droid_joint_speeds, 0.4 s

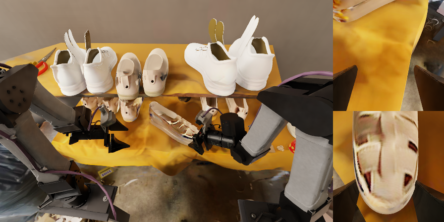R joints 32 115 22 63 -26 -13, 272 -65 22, 44 78 -45, 87 -50 -2, 73. L joints 17 102 27 -7 70 80, 243 230 48, 32 -89 -34, -94 -35 4, 86. Camera -80 -5 609, 65 10 -76, 11 -99 -4

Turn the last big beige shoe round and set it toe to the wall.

[-0.45, -0.10, 0.32, -1.12, -0.87, -0.94, 0.63, -0.17, 0.06, 0.06, -0.21, 0.04, 0.21, 0.00]
